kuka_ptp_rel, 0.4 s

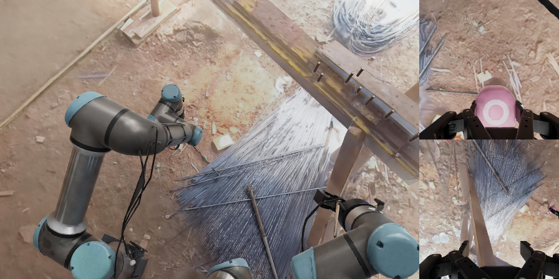R joints 44 -126 111 -94 -69 -41, 378 -309 704, 46 4 -89, 0 100 4, 88. L joints 83 -39 98 -150 -91 17, 638 305 120, 0 -1 -100, 40 92 -1, 64. Camera 108 -68 1488, 35 14 -92, 38 -93 0

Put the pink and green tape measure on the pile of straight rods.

L: PTP_REL {A1 -8.74, A2 0.60, A3 0.04, A4 -1.72, A5 -1.11, A6 -7.84}
L: GRIP(23.7)
